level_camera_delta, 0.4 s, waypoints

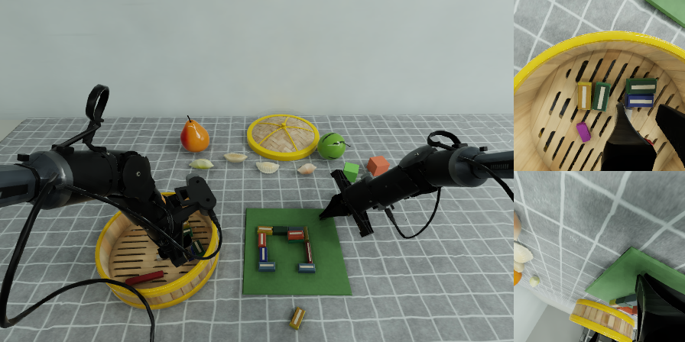R 153 488 380, -60 79 9, 31 34 -89, 0. L -140 458 286, 14 98 11, 49 2 -87, 39. Camera 507, 0 68 73, 100 0 0

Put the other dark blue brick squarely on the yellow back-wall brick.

R501502499500500499500 L502517500498501501501
